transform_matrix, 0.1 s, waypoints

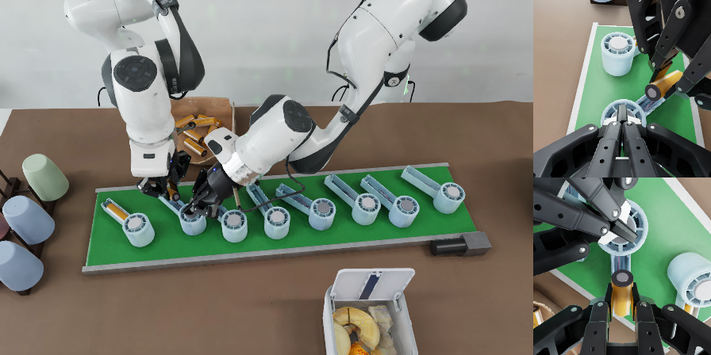R 518 -230 103, 0 0 -100, 72 -70 0, 21. L 565 -183 97, 10 -65 -75, -99 -14 -1, 0. Camera 1055 -47 880, -59 4 -80, 4 100 2
right matrix: 0.697 0.717 -0.002 0.518 0.717 -0.697 -0.004 -0.230 -0.004 0.002 -1.000 0.103; gripper: 0.021
left matrix: 0.103 -0.990 0.097 0.565 -0.746 -0.141 -0.650 -0.183 0.657 -0.006 -0.753 0.097; gripper: 0.000

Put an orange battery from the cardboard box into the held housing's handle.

right matrix: 0.699 0.715 -0.001 0.515 0.715 -0.699 -0.006 -0.231 -0.005 0.004 -1.000 0.097; gripper: 0.034
left matrix: 0.110 -0.990 0.092 0.563 -0.747 -0.143 -0.649 -0.180 0.656 0.003 -0.755 0.088
